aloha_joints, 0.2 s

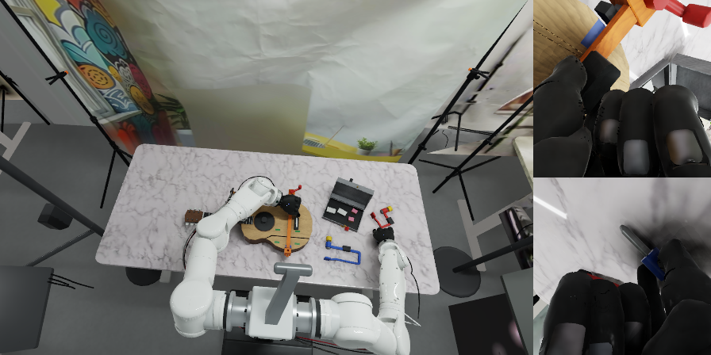R joints -101 -53 100 -80 -87 -20 12, 410 -510 13, 4 16 -99, -97 24 0, 15, tips 24 -141 205, 32 -148 187, 12 -122 113, 25 -126 115, 25 -115 98. L joints 27 -84 -6 -37 113 -34 51, 517 -70 87, 15 3 -99, -3 -100 -3, 15, tips -8 153 187, 1 165 190, -9 130 109, -4 126 98, 9 126 85. Camera -80 13 1416, 50 3 -87, 7 -100 0
[0.474, -1.474, -0.097, -0.650, 1.974, -0.586, 0.888, 0.16, -0.008, 0.153, 0.187, 0.001, 0.165, 0.190, -0.009, 0.130, 0.109, -0.004, 0.126, 0.098, 0.009, 0.126, 0.085, -1.766, -0.920, 1.745, -1.391, -1.517, -0.350, 0.216, 0.16, 0.024, -0.141, 0.205, 0.032, -0.148, 0.187, 0.012, -0.122, 0.113, 0.025, -0.126, 0.115, 0.025, -0.115, 0.098]

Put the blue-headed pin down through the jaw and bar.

[0.474, -1.474, -0.097, -0.650, 1.974, -0.586, 0.888, 0.00, -0.009, 0.154, 0.187, 0.001, 0.166, 0.190, -0.009, 0.130, 0.109, -0.004, 0.126, 0.098, 0.009, 0.126, 0.085, -1.796, -0.907, 1.787, -1.471, -1.478, -0.372, 0.280, 0.00, 0.024, -0.141, 0.205, 0.032, -0.148, 0.187, 0.012, -0.122, 0.113, 0.025, -0.126, 0.115, 0.025, -0.115, 0.098]
